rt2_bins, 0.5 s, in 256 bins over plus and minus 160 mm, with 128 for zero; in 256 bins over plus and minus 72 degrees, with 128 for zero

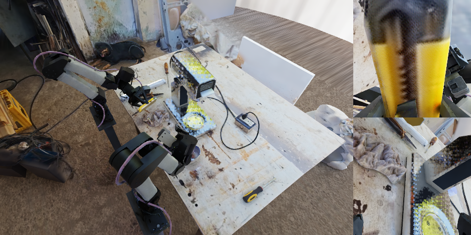R 244 -100 125, 27 93 -24, 70 -2 71, 73. L 210 128 135, 33 -88 -34, 26 -26 93, 38. Camera -10 -547 841, 34 55 -76, 85 -53 0

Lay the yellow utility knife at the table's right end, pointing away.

0 119 161 134 134 93 153 49 113 81 129 109 139 100 255
